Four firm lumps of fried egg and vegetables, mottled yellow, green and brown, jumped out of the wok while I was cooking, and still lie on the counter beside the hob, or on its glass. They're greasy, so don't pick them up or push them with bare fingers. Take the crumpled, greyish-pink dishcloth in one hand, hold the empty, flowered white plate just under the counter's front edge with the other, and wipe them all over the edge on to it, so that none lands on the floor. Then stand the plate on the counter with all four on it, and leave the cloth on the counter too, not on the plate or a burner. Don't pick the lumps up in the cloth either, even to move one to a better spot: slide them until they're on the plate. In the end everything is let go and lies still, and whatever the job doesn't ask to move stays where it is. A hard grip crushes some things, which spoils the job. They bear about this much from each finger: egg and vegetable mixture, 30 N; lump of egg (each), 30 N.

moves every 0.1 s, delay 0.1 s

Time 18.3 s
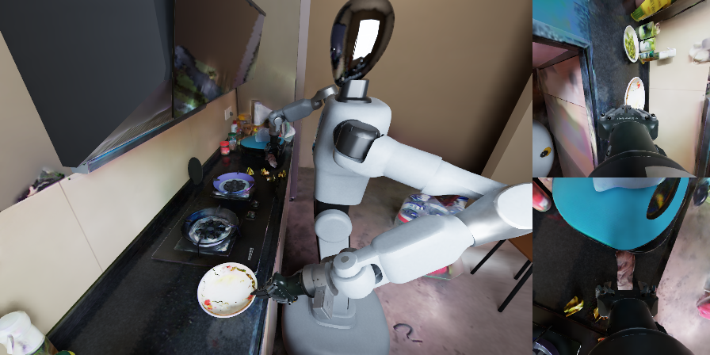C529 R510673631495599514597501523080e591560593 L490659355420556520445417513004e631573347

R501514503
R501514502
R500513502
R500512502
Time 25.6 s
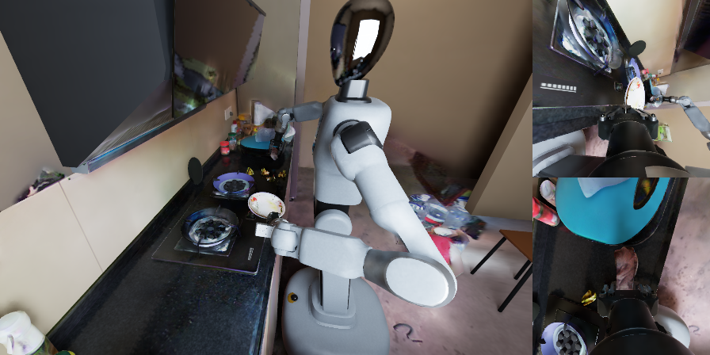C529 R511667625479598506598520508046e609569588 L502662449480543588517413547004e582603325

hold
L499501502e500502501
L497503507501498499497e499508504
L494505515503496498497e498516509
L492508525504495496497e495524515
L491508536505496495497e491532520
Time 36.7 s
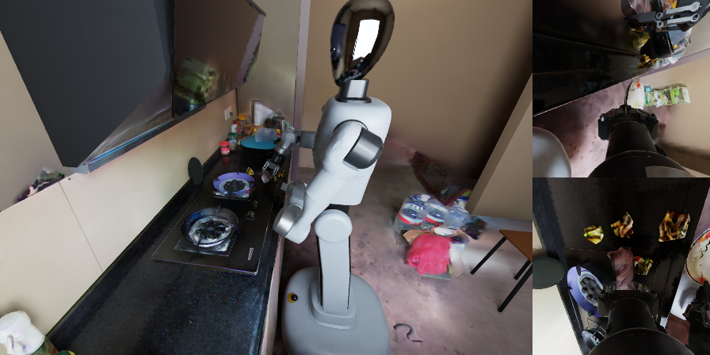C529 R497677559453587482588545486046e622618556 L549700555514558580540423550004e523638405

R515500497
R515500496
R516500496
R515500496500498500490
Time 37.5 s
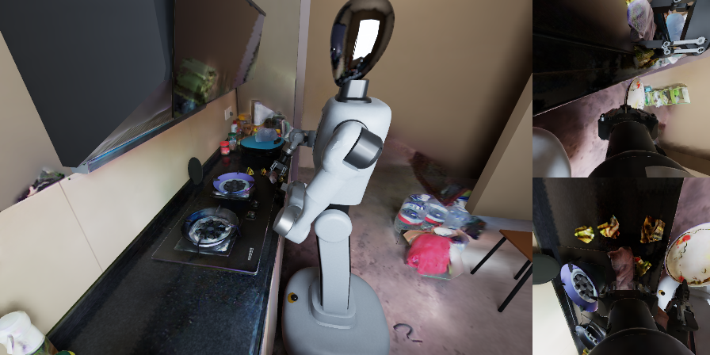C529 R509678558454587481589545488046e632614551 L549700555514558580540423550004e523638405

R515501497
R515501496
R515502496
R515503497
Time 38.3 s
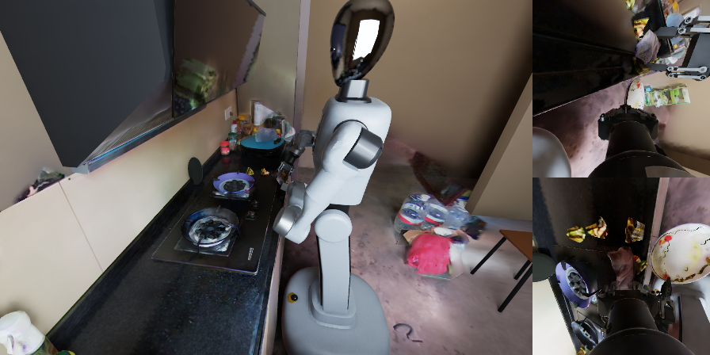C529 R519678557453586481588545489046e640610543 L549700555514558580540423550004e523638405

R514500497
R514499496
R513498497
R509495498
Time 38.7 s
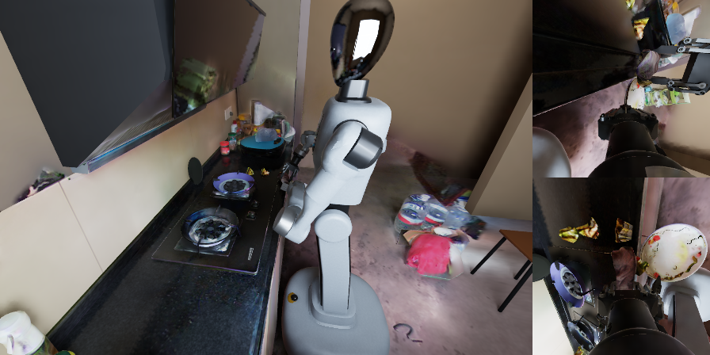C529 R526680556455587480589544488046e645608537 L549700555514558580540423550004e523638405

R504491499
R499486499
R494482500500500501490
R492481501
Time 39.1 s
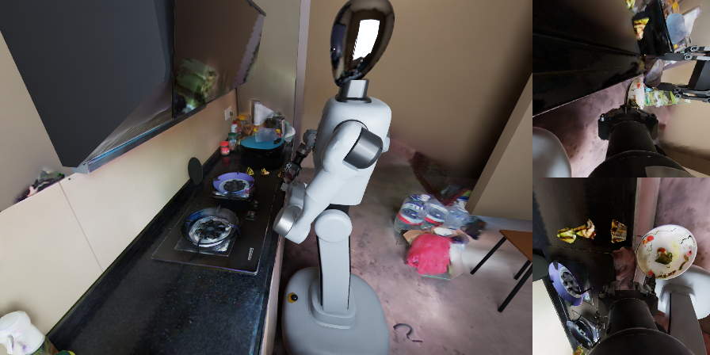C529 R530677556456587480590542487046e647606536 L549700555514559580540423550004e523638405

R491480501501501502490
R492480501
R492481500
R493485500
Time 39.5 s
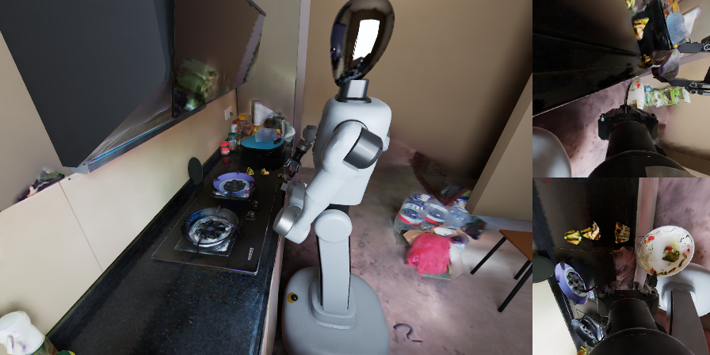C529 R529672556456588481589542485046e647605537 L549700555514559580540423550004e523638405

R493487500
R494491499
R494494499
R495495499
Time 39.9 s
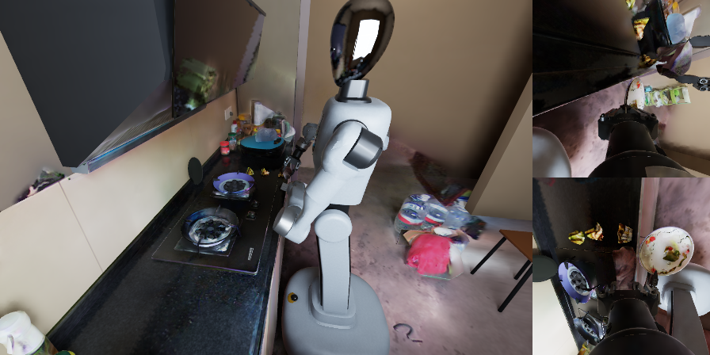C529 R528669557455588481589542486046e647604538 L549700555514559580540423550004e523638405

R495495499
R495496499
R495496499
R496496499
R497497499
R498498500
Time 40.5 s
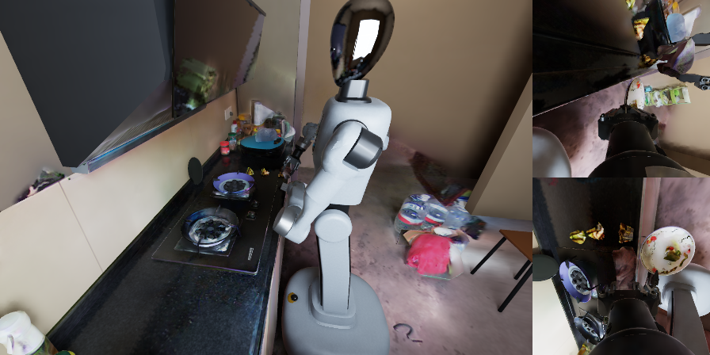C529 R528668556455587481589543486046e647604538 L549700555514559580540423550004e523638405

hold
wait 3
R495501507500502500490e495505503
R481501526500506500490e482515514
R467500547500510500490e466524528
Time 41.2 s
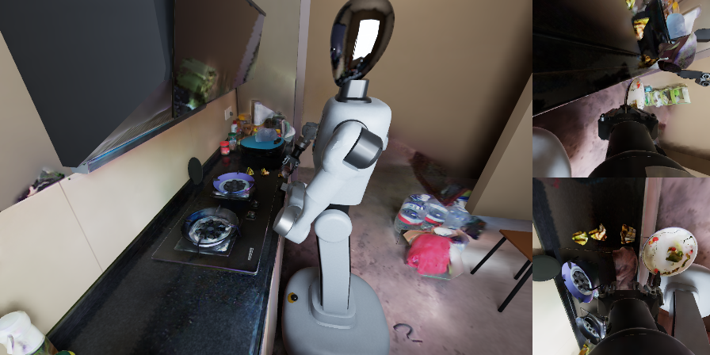C529 R525668559454587482589544485046e644606540 L549700555514559580540423550004e523638405

R458494559500511500490e456525536
R460490556500511500490e456520534
R471490539500508501490e469511524
R488496516499503500490e486504510
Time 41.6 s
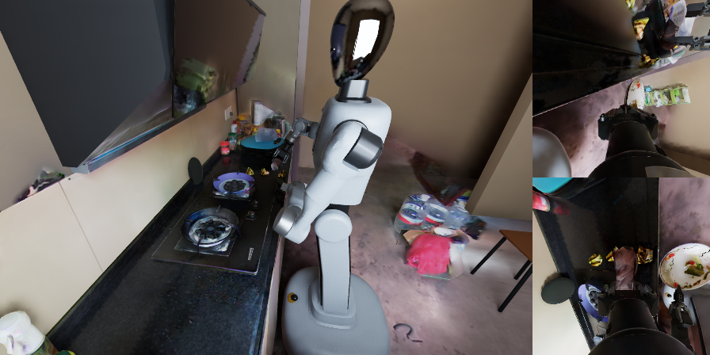C529 R510665579451587489585544472046e631614552 L549700555514559580540423550004e523638405

R499501503
R501502500
R501502499
R501502499
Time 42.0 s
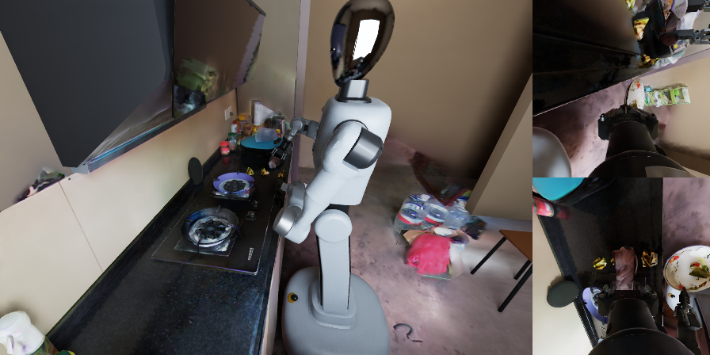C529 R509664582451587490585544471046e628615554 L549700555514559580540423550004e523638405

R501502499
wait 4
R500502500
R500504501 L500500501
R499508501 L500500502501500501497
R499511500 L500500503
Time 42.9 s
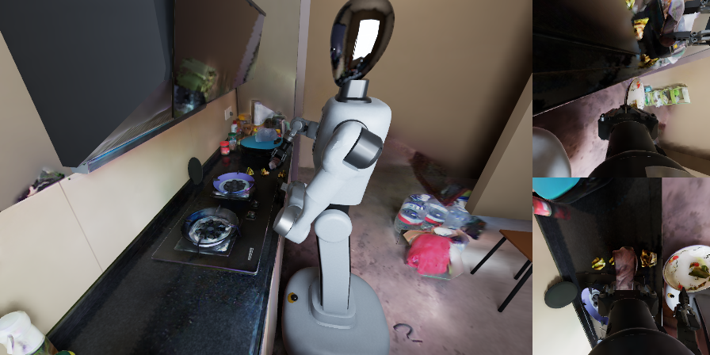C529 R509665582452587489585543470046e628615554 L549700555514559580540423550004e523638405

R500508499e503496501
R499507500e503495502 L500501501
R500509500 L500502502
R501509500 L499502502499499500497
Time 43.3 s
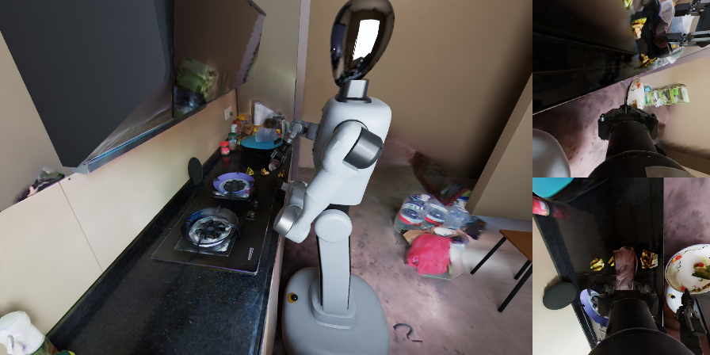C529 R508669582451587489585544470046e628615554 L550700556514558580541423549004e524638406

R500508500 L499501502
R500508500 L499501502
R500508499 L499501503e506503501
R500506500 L498502502500498500497e507503501
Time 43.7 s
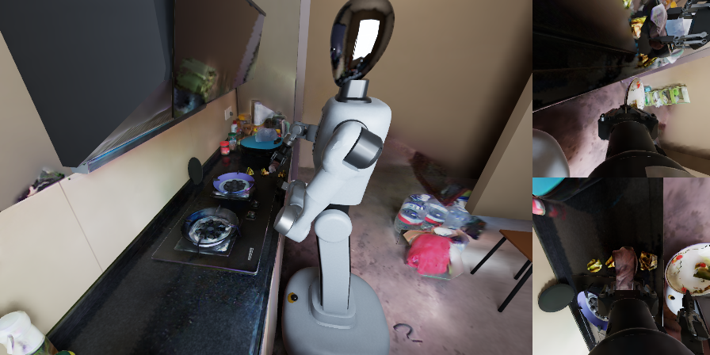C529 R509672582452587489585543470046e628615554 L550700557514558580541423549004e524638407

R500505500 L498502501
R499505500 L498502501
R499505500500501501490 L498502502
R499505500 L499501502
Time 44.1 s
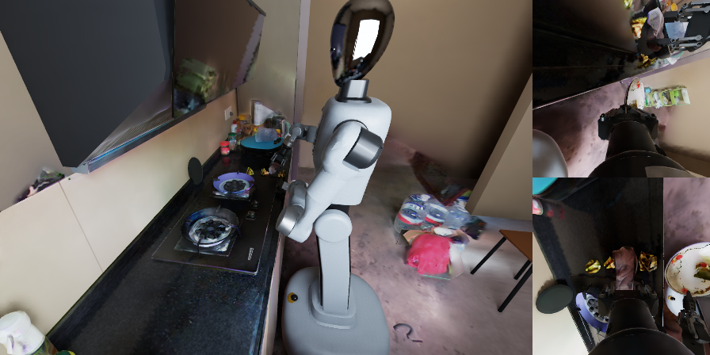C529 R508674582452587490585544470046e628615553 L550700557513558581540423549004e526639407

R500505499 L499501501
R500505500500501500490 L499501501
R500505500 L498502501
R500505500500502500490e498507493 L498502501
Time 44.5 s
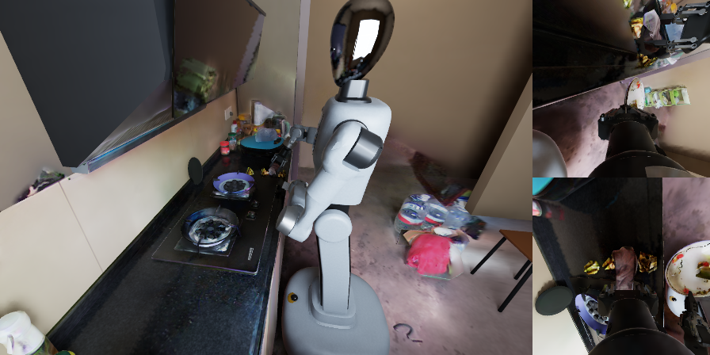C529 R509676582451587490584544469046e628616552 L550700558513558581540423549004e526639408

R500505500e498508492 L499501501
R500503499500502500490
R500503500
R500503499500502500490 L498502500
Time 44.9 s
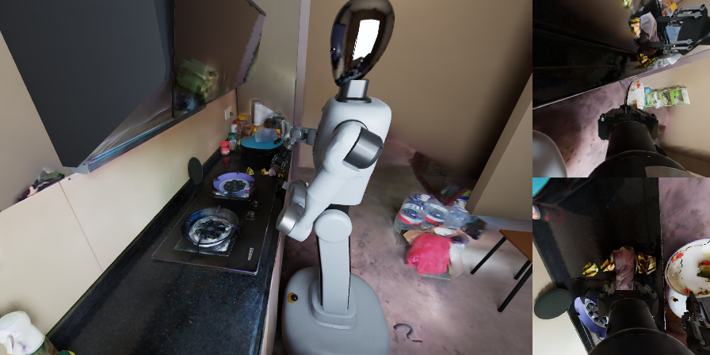C529 R509678583451587492584544467046e628618550 L551700559513558581540423549004e526639409

L498502500
hold
hold
hold
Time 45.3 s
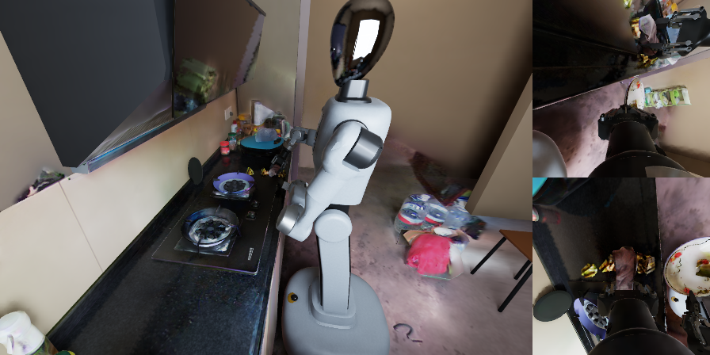C529 R509679583452587492583543466046e628618549 L550700559513558580540423549004e526639409

R501500500500503501490
R504500500500506501490
R509501499500509500490
R512501499500510500490
R513500495500507500490
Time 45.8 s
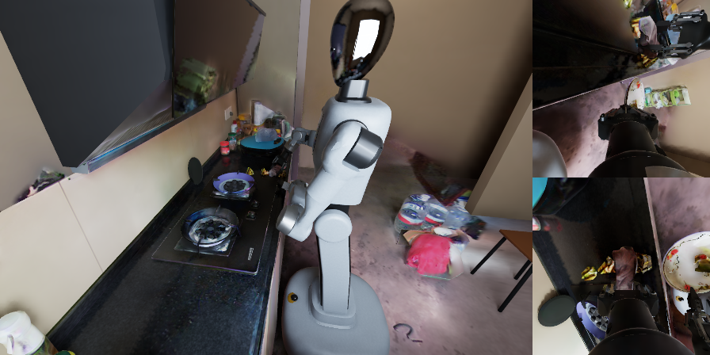C529 R510679583451587496580544460046e630620546 L550700559512558580540423550004e526639409

R513500494500503500490
R513500494
R514501494500501500490
R515501493
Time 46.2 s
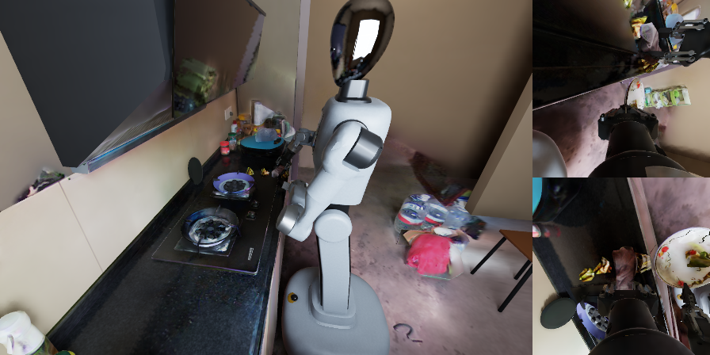C529 R515679580450587499577544455046e634619539 L550701559512558580540423550004e526639409

R515501493500502499490
R515501494
R514501494
R514501494
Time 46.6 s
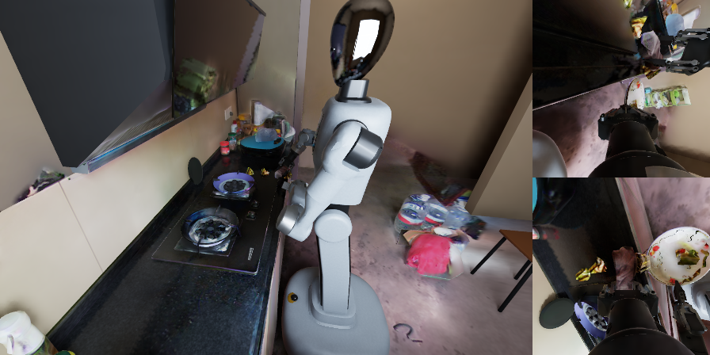C529 R520679577450587500577544453046e638618534 L550701559512558580540423550004e526639409

R514501494
R512498495
R509495497e505498491
R504490500e502500497
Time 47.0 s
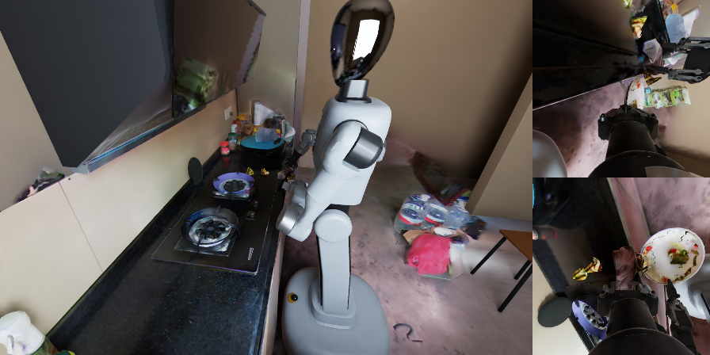C529 R525678575450587500577544453046e641616530 L550700559512558580540423550004e526639409

R500487502500499500490
R499485503
R499485504500498500490
R498485504
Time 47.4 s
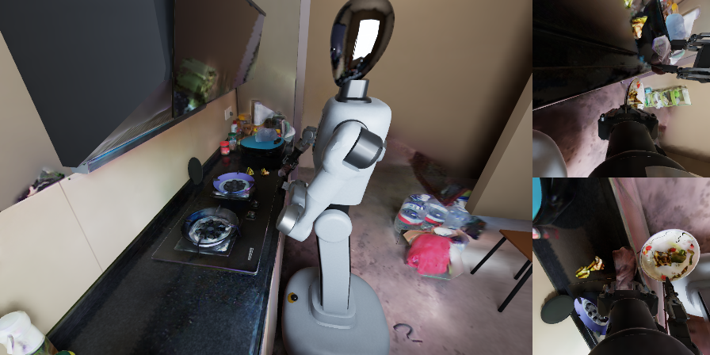C529 R525675575451587499577543453046e642616531 L550701558512558580540423550004e526639409

R499486505501498500490
R499489503
R499492503
R500496501e502494506
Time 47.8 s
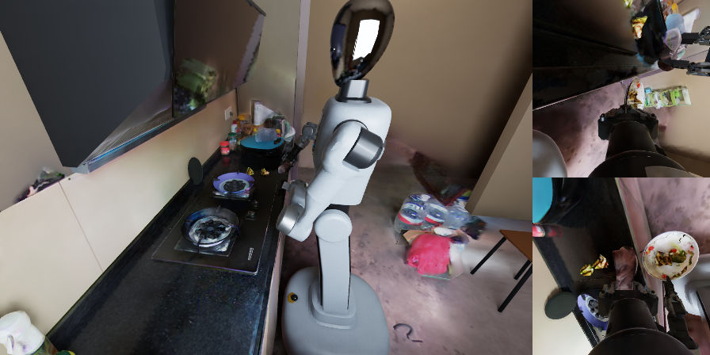C529 R524669576450587498578544455046e641615534 L550701558512558580540423550004e526639409

R500498501e502495505
hold
hold
hold
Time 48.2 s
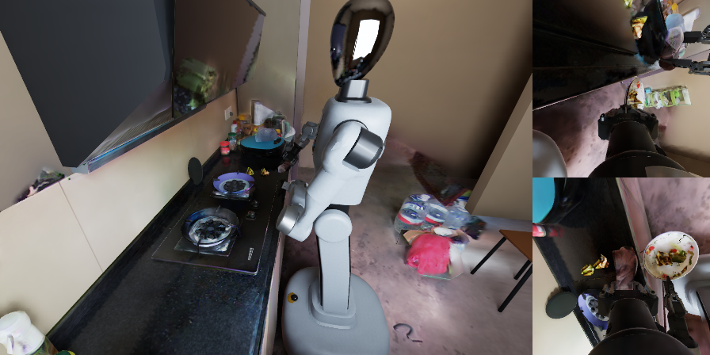C529 R524669576450587498578544456046e642614535 L550701558512558580540423550004e526639409

R496500500500499500490e497501505
R482501499498497501490e487507513
R464502498497494502490e473515525
R448499499497492503490e460519535
R439495500497491503490e450517543
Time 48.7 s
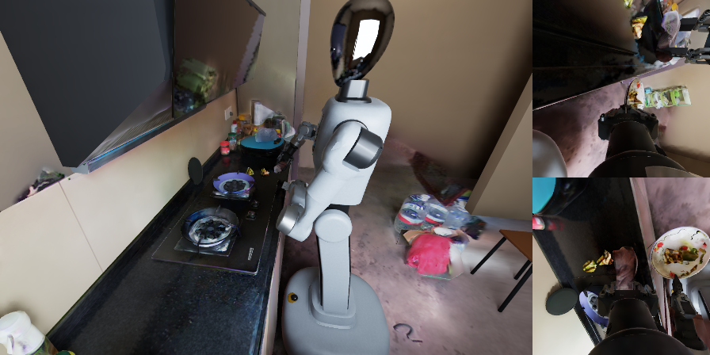C529 R515669575449586493580544459046e634617542 L550701558512558580540423550004e526639409

R435490505498491502490e443511547
R437485512500491500490e440504548
R443479518502493499490e441496546
R451476522503495499490e448489541
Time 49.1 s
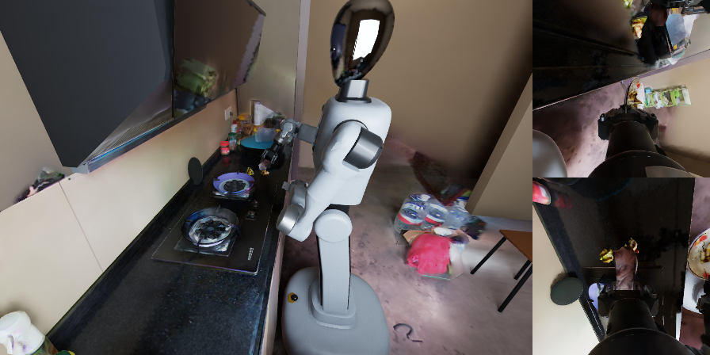C529 R493665577449585485583544467046e616621558 L550701558512558580540423550004e526639409

R461476523504496498490e457485534
R473480522504498498490e468485525
R484486515e482490515
R494495507e493496506
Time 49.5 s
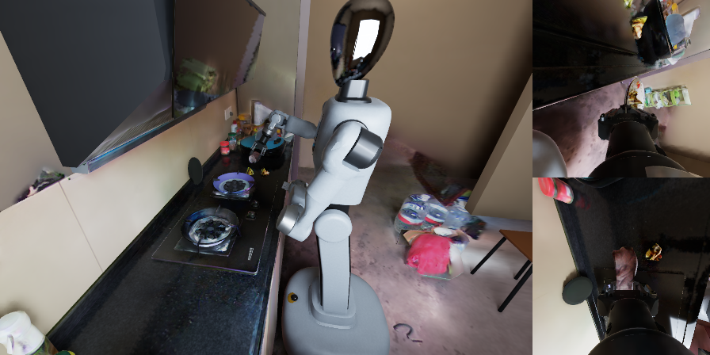C529 R477656586452587487586544475046e598616572 L550701558512558580540423550004e526639409

R499500502
hold
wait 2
R500503500
R500505500
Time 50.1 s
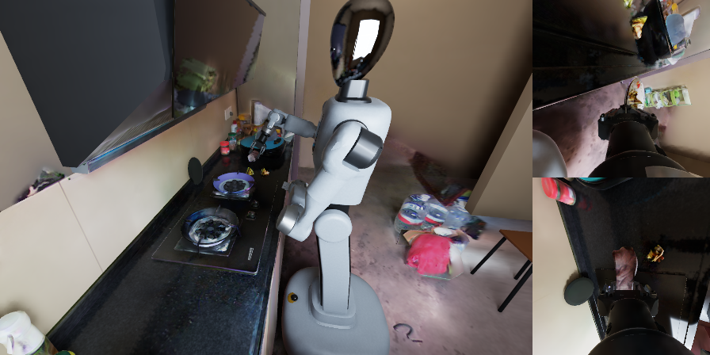C529 R476655587452587487586544475046e597615573 L550701559512558580540423550004e526639409

R501509501
R501513501
R502516501e505499499
R502516500e505499499
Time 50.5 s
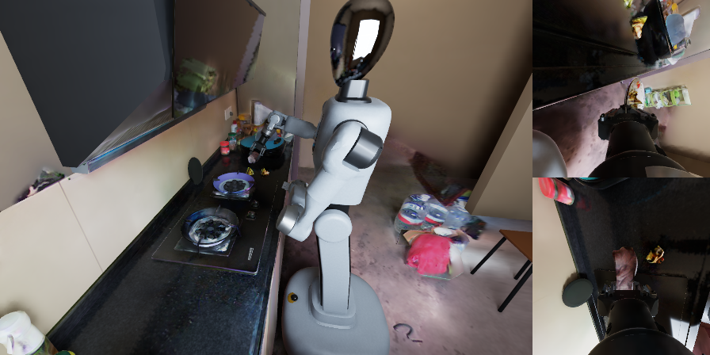C529 R476658587452587487586544475046e597615572 L550701559512558580540423550004e526639409

R503516501
R502515501
R501516500
R501516500500501500490
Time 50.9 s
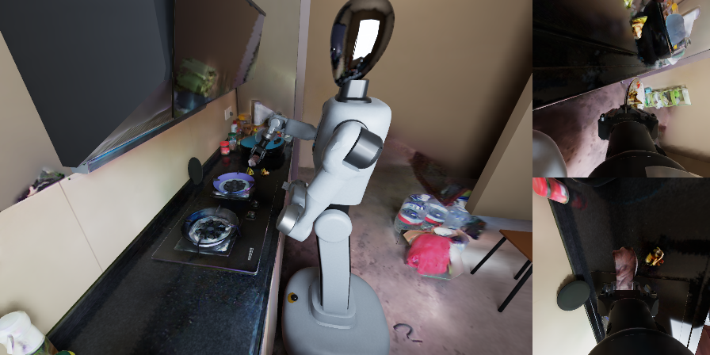C529 R476664588452587487586544475046e598616571 L550701559512558580540423550004e526639409

R502516501
R502517500
R503516500
R505515499
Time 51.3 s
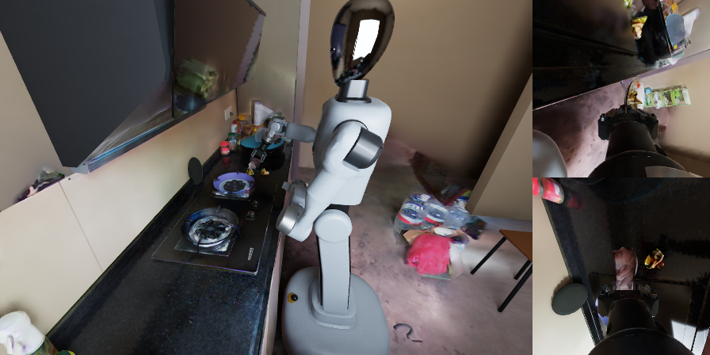C529 R476670588452587488586544474046e599617570 L550701559512558580540423550004e526639409

R508513499499501500490
R510512498e507508490
R511510498500501500490e508508489
R510509497
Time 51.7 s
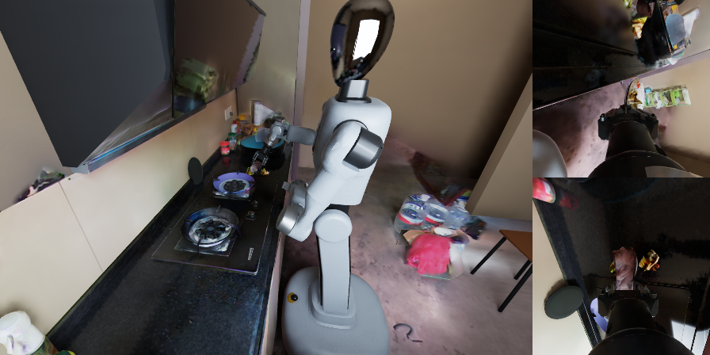C529 R479674588452587488586544473046e601619567 L550701559512558580540423550004e526639409

R510508497500501500490
R511508498
R513507497
R516506496
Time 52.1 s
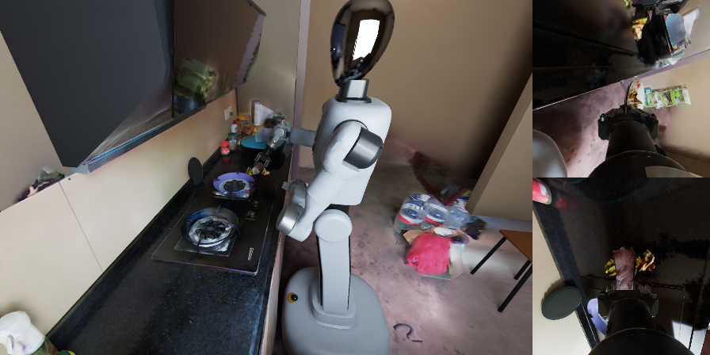C529 R483677587451586489585545473046e605620564 L550701559512558580540423550004e526639409

R518506495
R518506494
R518506494
R517505494
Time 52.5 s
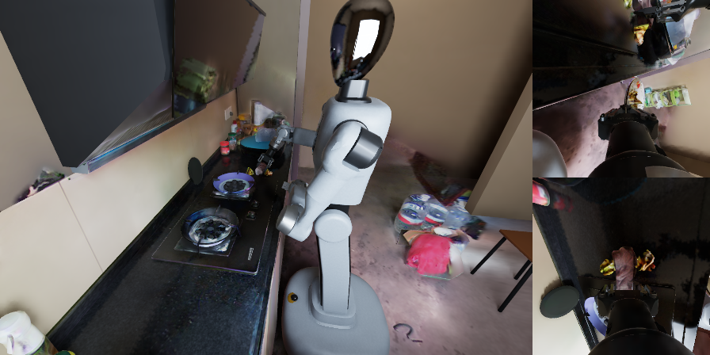C529 R487677586450586489585545473046e610620562 L550701559512558580540423550004e526639409

R513505495
R511505496
R510505496
R510505496e506504492
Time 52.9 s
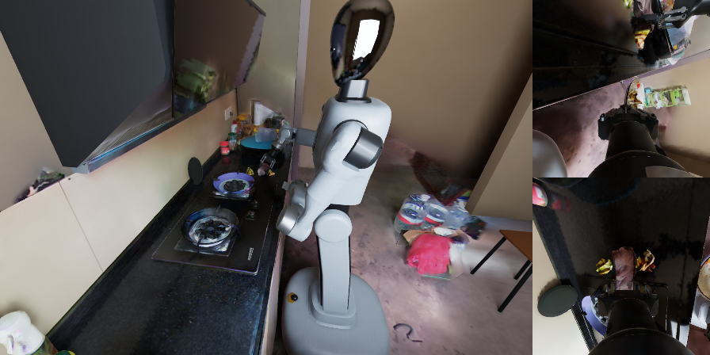C529 R492677584451586489585545473046e614620560 L550701559512558580540423550004e526639409

R509504496e505504492
R508504497
R508504498
R508504498
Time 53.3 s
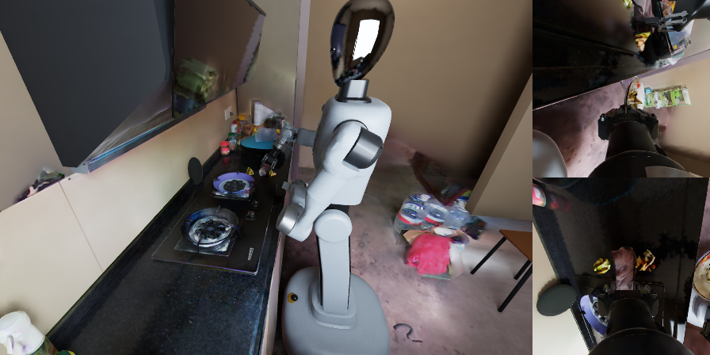C529 R493678584451586489585545473046e615621558 L550701559512558580540423550004e526639409

R507504498
R505504498
R504504498
R504503498
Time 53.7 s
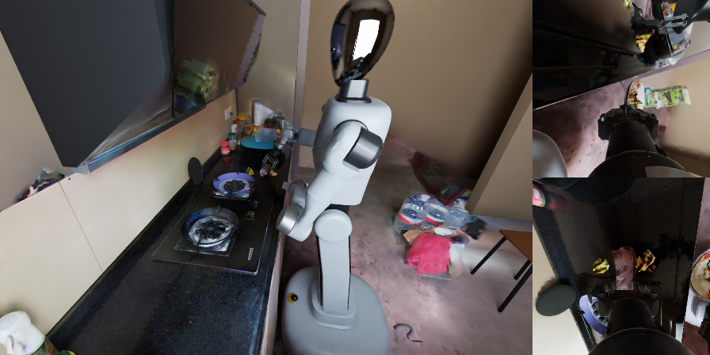C529 R495678583451586489585545473046e616621558 L550701559512558580540423550004e526639409

R504503499
R503503499
R502502499
R502502500
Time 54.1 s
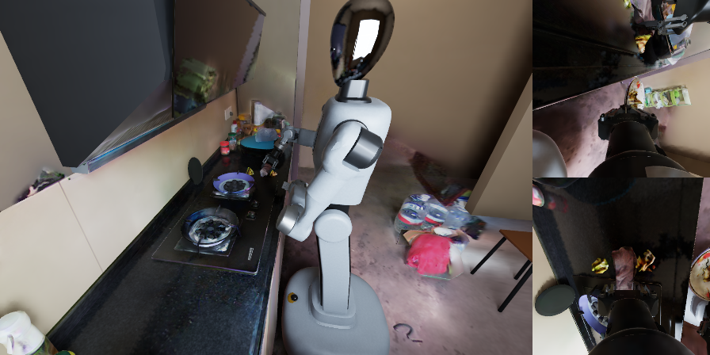C529 R495678583451587489585545472046e616621557 L550701559512558580540423550004e526639409

R501502500
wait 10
R502499501500504500490
R504499502500507500490
R508498502500510500490
R511497503500512500490
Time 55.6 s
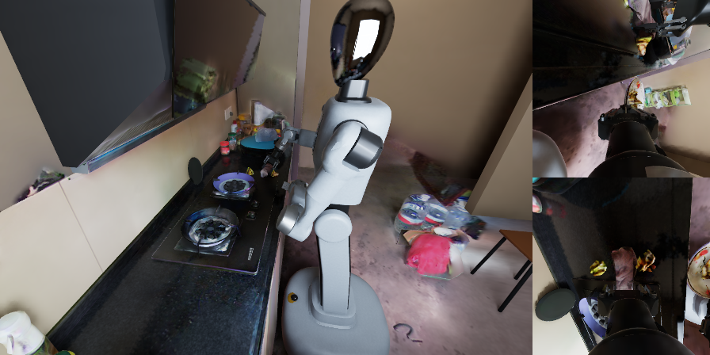C529 R497679584451587492583544466046e618621555 L550701559512558580540423550004e526639409

R513498500500508501490
R510494498501503502490
R510494497
R510494496
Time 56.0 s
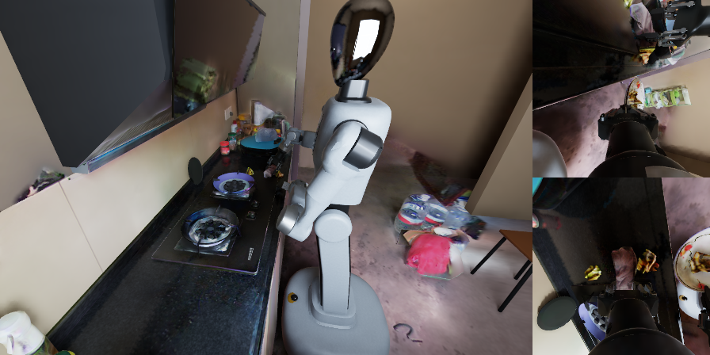C529 R503680583452588496581542459046e623622550 L550701559512558580540423550004e526639409

R510494497
R510494497
R510494497
R510494497
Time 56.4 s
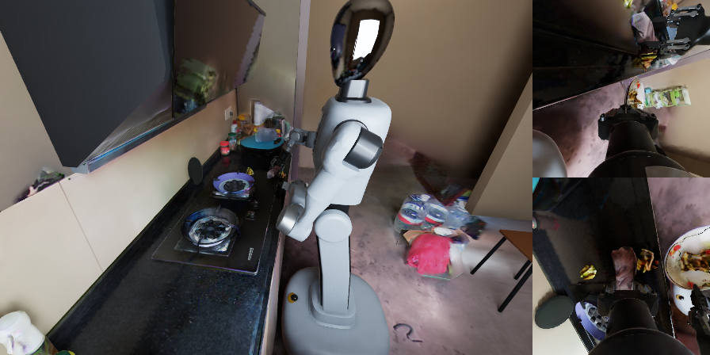C529 R508680581452588496581542458046e627621546 L550701559512558580540423550004e526639409

R510494497
R509494496
R509494496
R510494496
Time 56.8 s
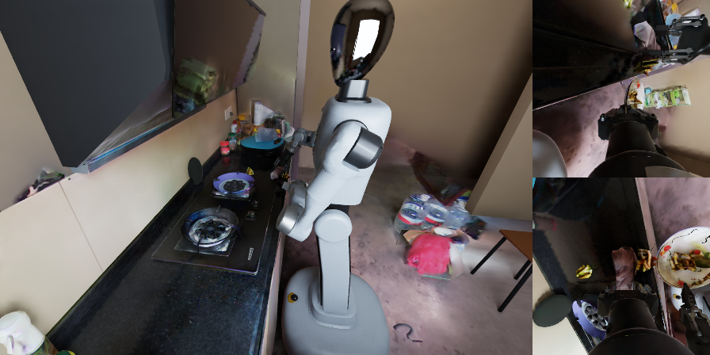C529 R514680578452588496581542459046e632620541 L550701559512558580540423550004e526639409

R510494497501501502490
R510494497
R510494497
R510494497
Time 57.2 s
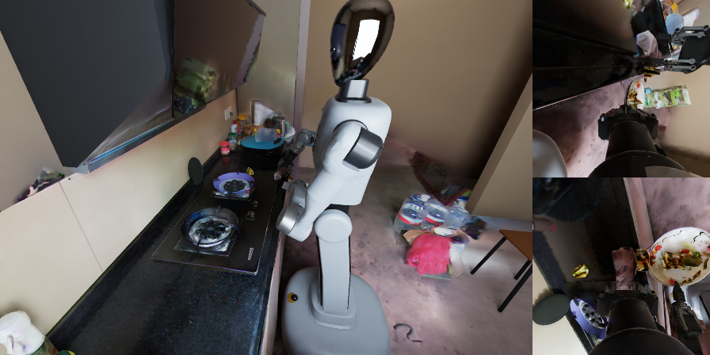C529 R519680576452587496580543458046e637618537 L550701559512558580540423550004e526639409

R509494497
R509494497
R509494497
R509493497
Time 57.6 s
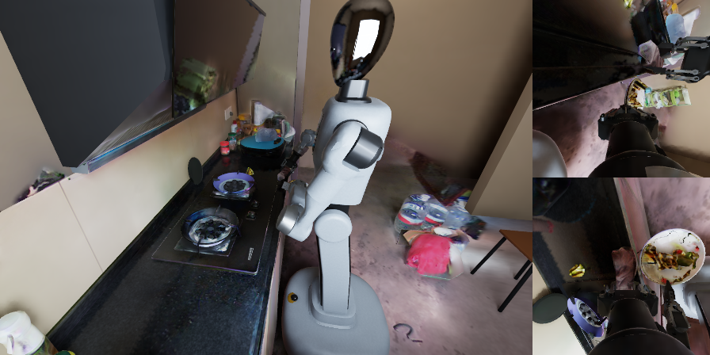C529 R525680574452587496580543458046e641616532 L550701559512558580540423550004e526639409

R505489499
R500486502
R496483504
R494481505
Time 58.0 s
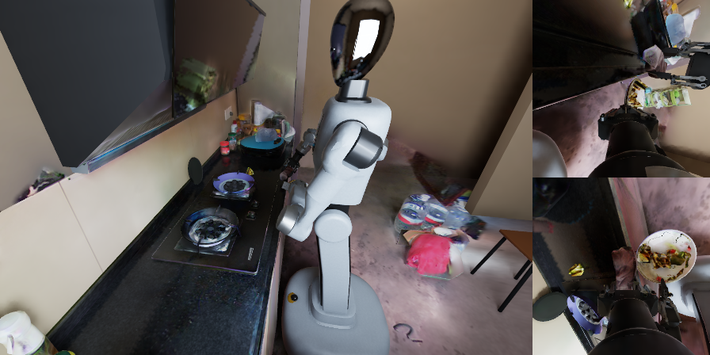C529 R528678572451587496580543458046e643614530 L550701559512558580540423550004e526639409

R493479506
R493479507
R493479507
R493479506501499501490
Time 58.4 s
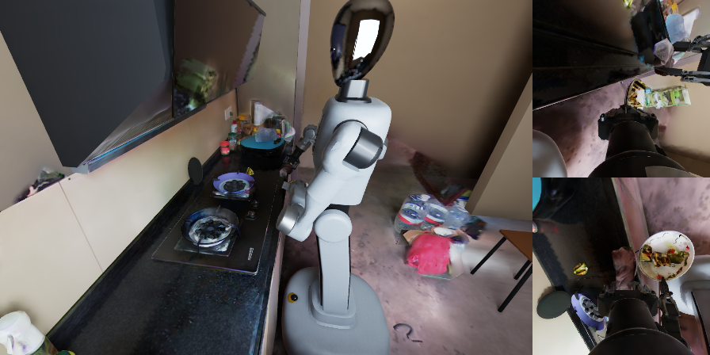C529 R527673573452587496580542457046e643614532 L550701559512558580540423550004e526639409

R493483505
R492486505502499502490
R494490503
R494492503e501496505
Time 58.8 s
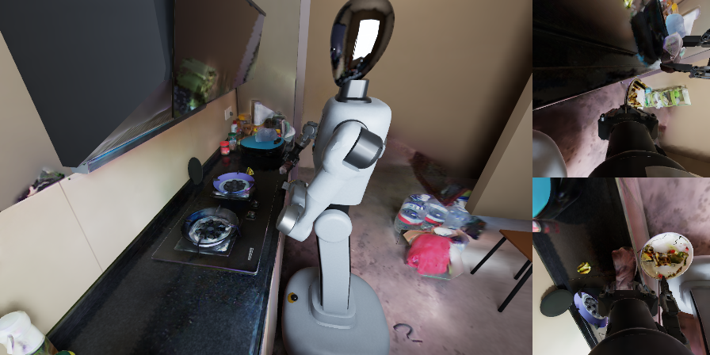C529 R526669574452588496581542458046e642613535 L550701559512558580540423550004e526639409

R495493503e501496504
R496494502
R496495502
R496495502
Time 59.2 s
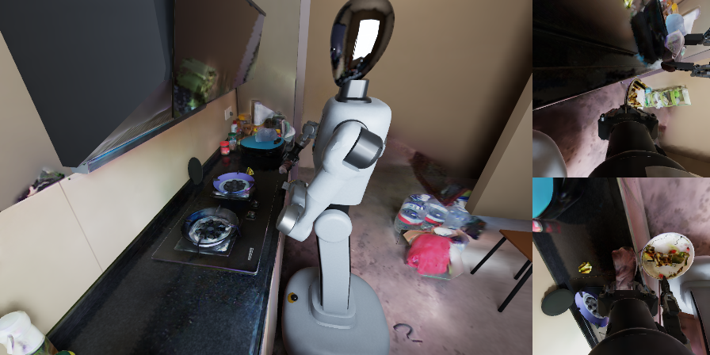C529 R526668575452587496580542459046e643612535 L550701559512558580540423550004e526639409

R497495502
R498497501
R499498501
hold
